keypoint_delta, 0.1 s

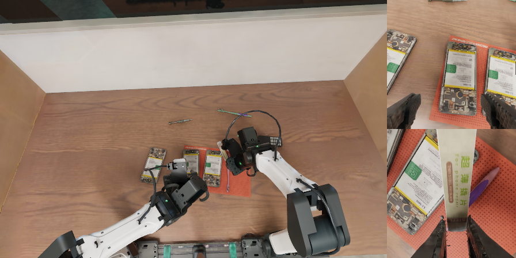R 135 819 272, -31 94 15, 82 19 54, 18. L -58 759 218, 1 69 72, 99 -10 7, 60. Camera 873, -2 88 48, 100 2 0

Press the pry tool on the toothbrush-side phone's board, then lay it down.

R500481495547514512523505480 L464484497499502497508499503
